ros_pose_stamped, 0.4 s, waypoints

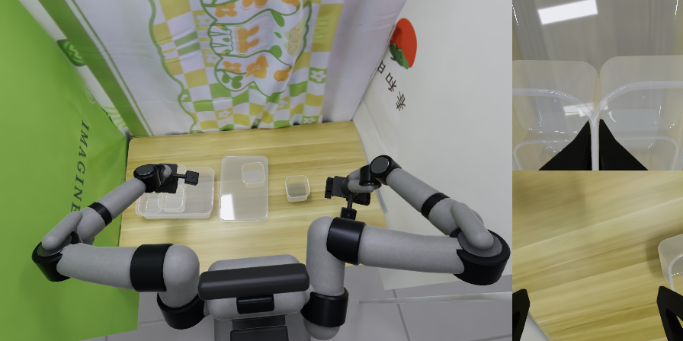R 267 -308 165, 0 1 -100, 28 96 1, 89. L 379 271 106, -1 0 -100, -99 11 1, 3. Camera -36 -10 1126, 41 -2 -91, -8 -100 -2
right_pose: {position: {x: 0.2672, y: -0.3085, z: 0.1647}, orientation: {x: -0.142, y: -0.990, z: -0.003, w: 0.000}}
right_gripper: {position: 0.0894}
left_pose: {position: {x: 0.3786, y: 0.2712, z: 0.1065}, orientation: {x: 0.666, y: -0.746, z: -0.002, w: 0.002}}
left_gripper: {position: 0.0034}

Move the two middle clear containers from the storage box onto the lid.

right_pose: {position: {x: 0.2679, y: -0.3088, z: 0.1649}, orientation: {x: -0.141, y: -0.990, z: 0.000, w: -0.001}}
left_pose: {position: {x: 0.3781, y: 0.2732, z: 0.1180}, orientation: {x: 0.671, y: -0.741, z: -0.002, w: -0.002}}
left_gripper: {position: 0.0000}
